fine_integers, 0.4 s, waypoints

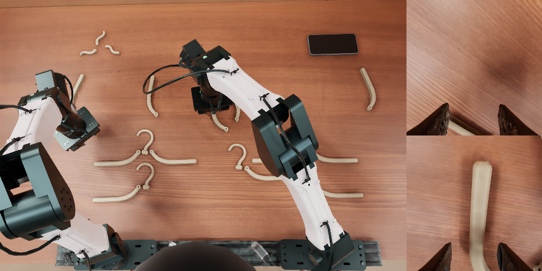R 390 11 26, -1 -1 -100, 15 -99 1, 38. L 298 346 59, 4 -1 -100, 65 -76 3, 39. Camera 13 11 930, 31 3 -95, 0 -100 -3
38983,1066,2645,31256,2353,-191,3819,29791,34621,5930,29269,10759,529,3915

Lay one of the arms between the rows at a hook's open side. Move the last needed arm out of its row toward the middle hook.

39082,984,1396,31283,2352,-8,3924,39622,39255,6522,30987,3388,1364,3866
